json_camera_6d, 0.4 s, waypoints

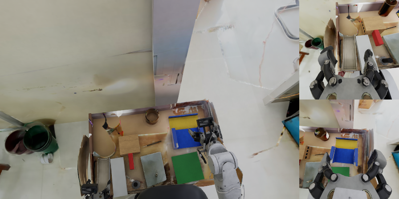R 255 136 1100, -17 -50 85, 98 -20 8, 120. L -246 406 1088, -3 -63 78, 100 -3 1, 86. Camera 1280, 0 -38 -93
{"right": {"position": [0.255, 0.136, 1.100], "rotation": [-0.128, -0.846, -0.518, 0.978, -0.195, 0.077], "gripper": 0.120}, "left": {"position": [-0.246, 0.406, 1.088], "rotation": [-0.017, -0.776, -0.630, 0.999, -0.034, 0.015], "gripper": 0.086}}

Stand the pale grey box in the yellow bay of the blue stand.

{"right": {"position": [0.255, 0.136, 1.100], "rotation": [-0.128, -0.846, -0.518, 0.978, -0.195, 0.077], "gripper": 0.120}, "left": {"position": [-0.244, 0.493, 1.110], "rotation": [-0.030, -0.814, -0.581, 0.998, -0.056, 0.027], "gripper": 0.080}}
